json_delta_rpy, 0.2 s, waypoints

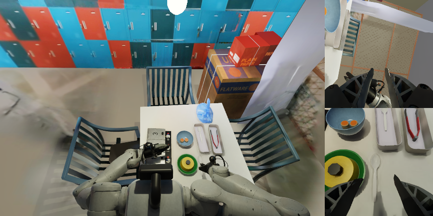R 271 -337 124, 56 0 -83, 0 -100 0, 59. L 362 -72 202, 25 -96 16, 19 21 96, 24. Camera -123 -10 1219, 62 -2 -78, -1 -100 2

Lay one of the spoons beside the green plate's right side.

{"done": true}
